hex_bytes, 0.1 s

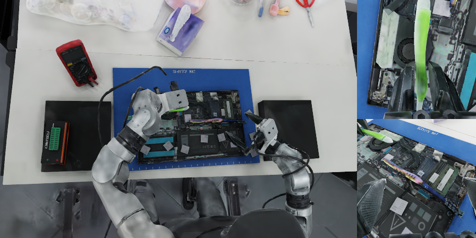R 334 767 154, -63 45 63, 73 8 68, 86. L 111 798 190, 39 92 10, 26 -1 -96, 14. Camera 858, 19 96 20, 98 -19 0

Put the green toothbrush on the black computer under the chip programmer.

80080080080080080000076C7F37B284B7FA73FFFF
